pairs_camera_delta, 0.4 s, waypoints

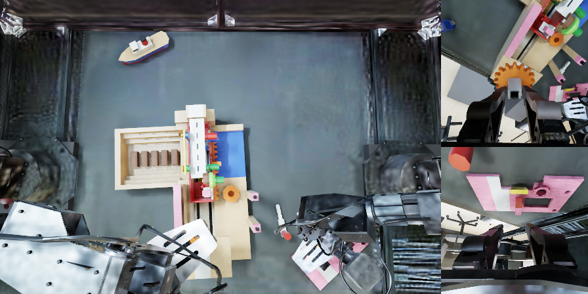R 253 243 590, 45 62 64, 75 -66 11, 33. L -66 177 428, 13 31 94, 83 -56 7, 19. Camera 699, 0 -12 -99

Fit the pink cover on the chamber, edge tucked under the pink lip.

R: position x=+13 y=+11 z=+38 rotation rx=+0.8 ry=+0.7 rz=-0.2 grip=+1 | L: position x=+61 y=-45 z=+37 rotation rx=-0.1 ry=-2.0 rz=-23.0 grip=-19
